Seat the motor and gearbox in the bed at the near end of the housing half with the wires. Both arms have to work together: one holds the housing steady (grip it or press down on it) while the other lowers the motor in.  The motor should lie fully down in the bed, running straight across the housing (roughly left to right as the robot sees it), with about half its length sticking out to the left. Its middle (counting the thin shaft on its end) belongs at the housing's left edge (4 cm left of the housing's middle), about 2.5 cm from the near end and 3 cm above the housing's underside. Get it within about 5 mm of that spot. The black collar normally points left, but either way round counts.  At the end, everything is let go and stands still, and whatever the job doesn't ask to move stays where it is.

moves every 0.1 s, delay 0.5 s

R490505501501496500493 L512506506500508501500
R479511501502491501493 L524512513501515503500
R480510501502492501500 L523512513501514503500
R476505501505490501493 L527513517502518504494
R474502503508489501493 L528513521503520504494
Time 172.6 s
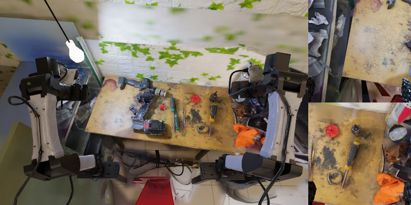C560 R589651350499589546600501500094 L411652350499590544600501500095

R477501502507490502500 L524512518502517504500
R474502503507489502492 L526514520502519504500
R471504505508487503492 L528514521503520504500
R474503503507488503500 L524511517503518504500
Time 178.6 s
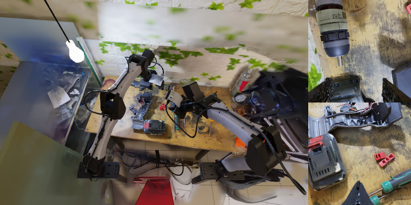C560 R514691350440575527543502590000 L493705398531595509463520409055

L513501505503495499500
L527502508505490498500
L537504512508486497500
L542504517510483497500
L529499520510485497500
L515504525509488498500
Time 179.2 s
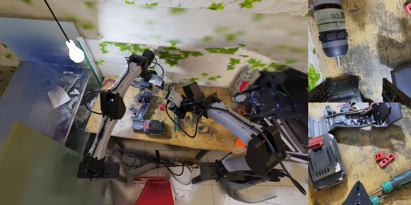C560 R514691350440575527543502590000 L493706398531595508463520409055

L504508526508491498500
L501505525508493498500
L500507523507494498500
L499508522506494499500
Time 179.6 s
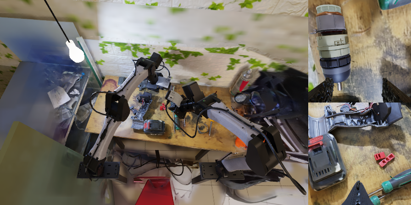C560 R514691350440575527543502590000 L505710396531594512470521407055

L498510521505495499500
L497510520505495499500
L496510519504495500500
L495513518504495500500
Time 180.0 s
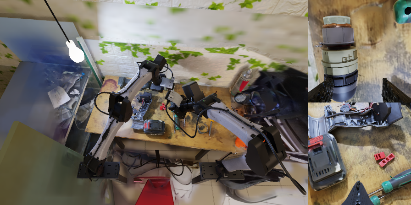C560 R514691350440575527543502590000 L507713398531594515473524407055

L494513516503495501500
L494515515502495501500
L494516513502495501500
L493515513502495502500
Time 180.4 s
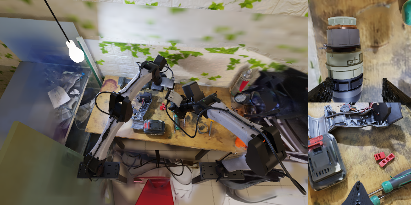C560 R514691350440575527543502590000 L508714400532593517474526407055

L493514511501495502500
L492512509500496502500
L492508509501496502500
L492505508501496502500
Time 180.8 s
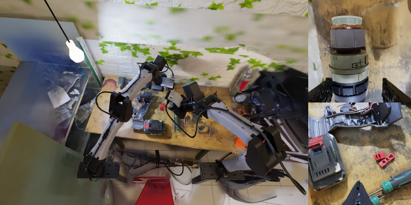C560 R514691350440575527543502590000 L508716402533593519475528407055

L492504508501496502500
L492503508501496501500
L493502507501496501500
L496498505
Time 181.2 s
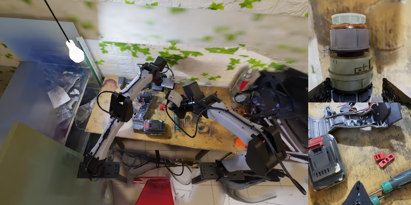C560 R514691351440575527543501590000 L509718403533592519475528407055

L499498502
L501498499
L502497499
L502497499
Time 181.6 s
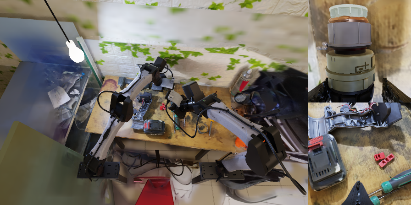C560 R514691351440575527543501590000 L507720404531593520477528407055

L503495500
L503495500
L503494501
L503494503
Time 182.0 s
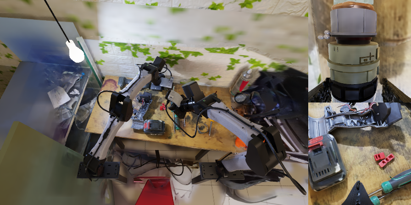C560 R514691351440575527543501590000 L506721405530593520478527406055

L502493503501501499460
L502495502501501499460
L501501499499501500460
L501501498499501500460
L501500498499501500460
L500489498
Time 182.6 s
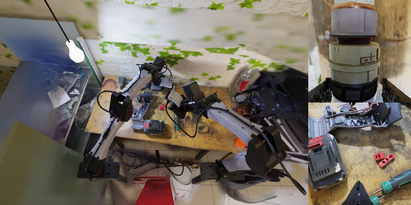C560 R514691350440575527543502590000 L506719406530593522479529407042

L499478497501501499490
L496464493
L493451489
L492445489
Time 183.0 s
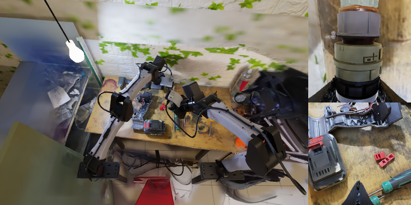C560 R514691350440575527543502590000 L506719406530593522479529407042

L489432486504501498490
L488420487506501496490
L493422492509501494490
L499428501511501492490
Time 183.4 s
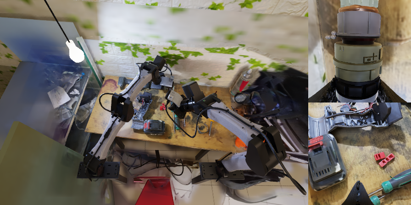C560 R514691350440575527543502590000 L506719405529593520479527406042

L500437503511501492490
L492444495508501493490
L483444484505501494490
L479437481506501493490
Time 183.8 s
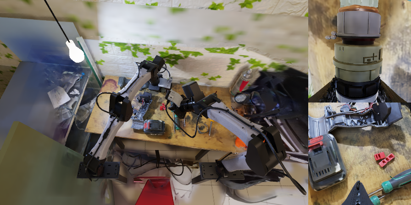C560 R514691350440575527543502590000 L501713398524596514478519404042

L480435484509500491490
L480441484509501490490
L480452481507501490490
L480461479505501491490
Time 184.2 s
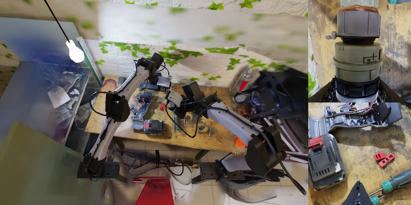C560 R514691350440575527543502590000 L497709393522597510477515404042

L480466477504501491490
L478469473503502492490
L476471469501502492490
L476472467500502493490
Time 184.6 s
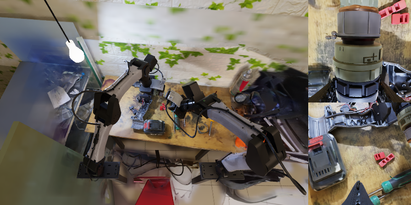C560 R514691350440576527543502590000 L488702383520598507479512403042

L475475466499502493490
L476477467499502493490
L476477465499502493490
L476479465499502493490
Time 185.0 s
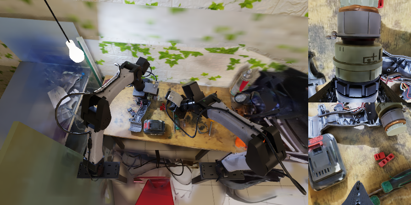C560 R514691350440576527543502590000 L479699375521598506480510403042

L477486464499502493490
L477492463499502493490
L486491473501502493490
L490497479503502492490
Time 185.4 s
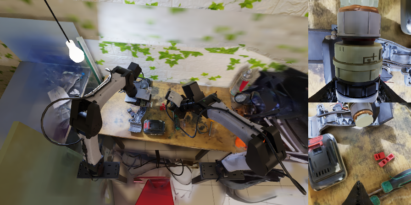C560 R514691350440576527543502590000 L469700364519598500481503402042

L492502483504502492490
L488511479503502492490
L486514479503502492490
L495505489505502492490
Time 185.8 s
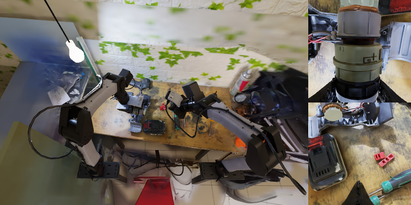C560 R514691350440576527543502590000 L460702352518598493483496402042

L503494498507503491490
R487504506 L507489503507503493490
R474508513 L507489503506502493490
R465511518 L507489502506502493490
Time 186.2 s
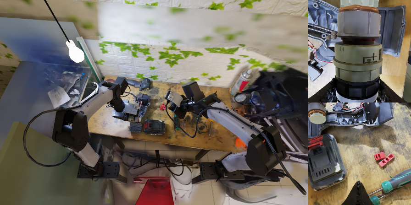C560 R514691350440576527543502590000 L454710344517598489483492402042

R461509523502501501500 L507489502506502493490
R461505527504502503500 L506489502505501494490
R460502528505502504500 L505492500502501495490
R460503529504502504500 L503496499
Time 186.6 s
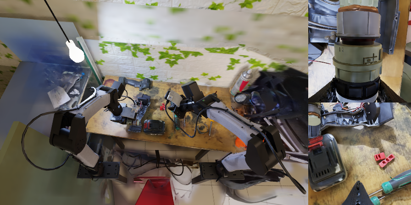C560 R512691351441576526542502591000 L453711343519598490482493402042

R459504528504501504500
R459504527503501504500
R460508525503502503500
R461511525503502503500
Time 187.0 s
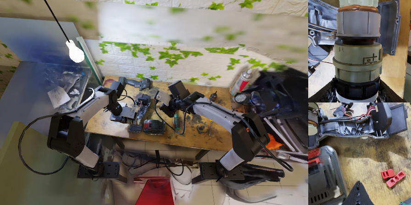C560 R499698355442578523539502592000 L454708344523597495481500402042

R473509519503502503500
R481512515502502503500
R486514513502502503500
R487516512503502503500
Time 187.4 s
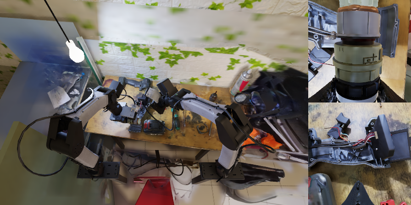C560 R486701362441578523538502592000 L455708344525597495480500402042

R490518510503502503500
R493517507503502503500
R496516505503502503500
R499516503501502502500
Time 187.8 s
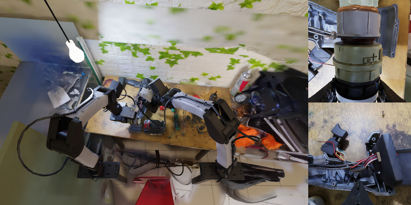C560 R480706365442578522538502592000 L455708344525597495480500402042

R501518501
R502518500
R502517500
R504518499
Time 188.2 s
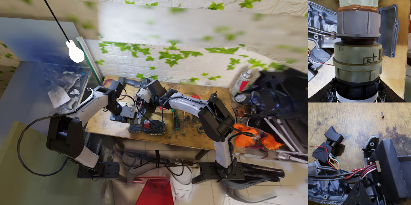C560 R478709367441577524539501592000 L455708344525597495480500402042

R505517499
R507518498
R507516498
R508516497
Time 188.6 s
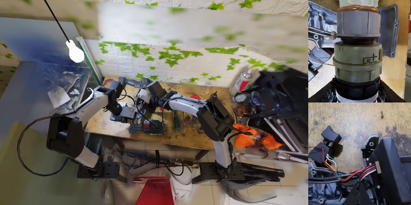C560 R478712367440576525539501592000 L455708344525597495480500402042

R508516496
R509516495497501499500
R509517495497501499500
R509516493497501498500
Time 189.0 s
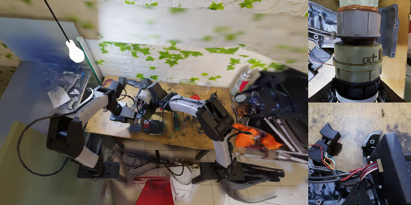C560 R477713367439575526539500592000 L455708344525597495480500402042

R508516492496501497500
R509516492496501497500
R510516492495501497500
R511518495495501497500 L499500499
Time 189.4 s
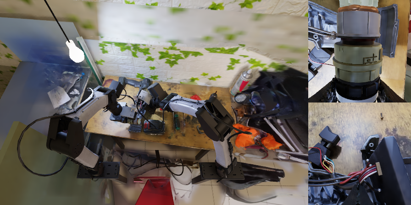C560 R477713367437573527539499592000 L455708344525597495480500402042

R512520496495501496500 L499500497
R513520498495501496500 L499500495
R515520501495501496500 L499500494
R515520501495501496500 L499499495
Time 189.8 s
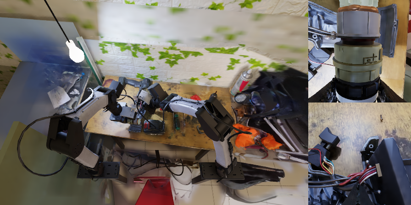C560 R477713367437572528539498592000 L455708344525597495480500402042

R517520503495501496500 L500497496
R517520505495501496500 L500497496
R516520504496501495500 L500497496
R515520503496501495500 L501497497
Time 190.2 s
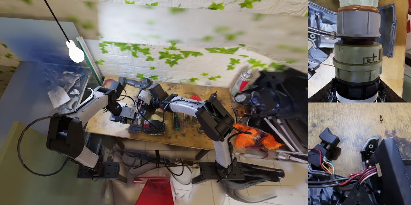C560 R477713367437572528538498592000 L454709343525597494480499402042

R513520501496500495500 L501497499
R512521501496500495500 L501497499
R513520501496501495500 L501497499
R512520501496501495500 L501497499
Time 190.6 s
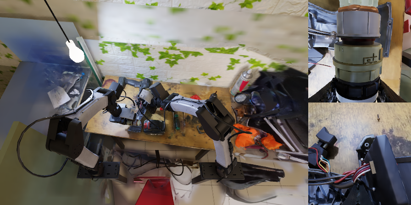C560 R478713369436572527539500592000 L454709342525597493480498402042

R511520500496501495500 L502498499
R511519500497501495500 L501499500
R510519500497502494500
R510518500497502494500
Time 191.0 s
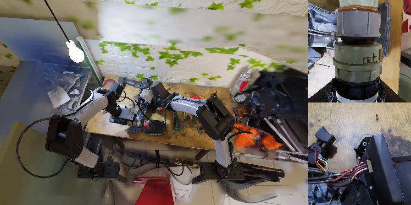C560 R478713369435572526538500592000 L454709341525597493480498402042

R510518500497502494500
R510516503497502494500
R510514505497502494500
R510513508497502494500
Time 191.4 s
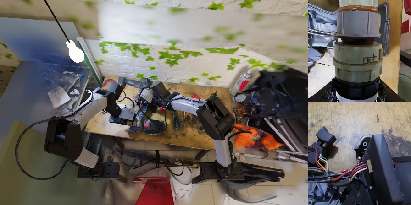C560 R478713369435571526537501593000 L454708341525597494481499402042

R510513508497502494500
R511513508497502495500
R511513508497502495500
R510514505497501495500
R510514506497501495500
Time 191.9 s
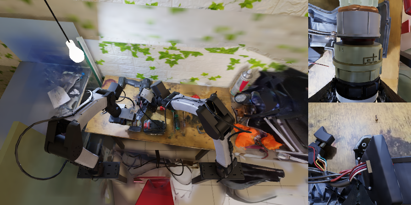C560 R478712370435571526538501593000 L454708341525597494481499402042

R511514507498502495500
R511513507498502495500
R510514505498502495500
R510513504498502494500
